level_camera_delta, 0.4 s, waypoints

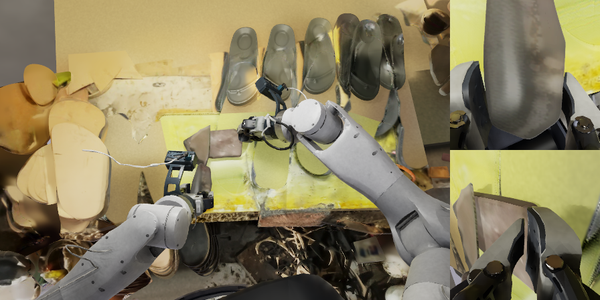R 38 929 433, -67 69 26, 72 70 -2, 0. L -59 921 256, 27 83 48, 96 -24 -12, 52. Camera 957, 0 93 38, 100 0 0

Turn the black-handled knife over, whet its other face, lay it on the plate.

R501503499500500500500 L498500502499500500460
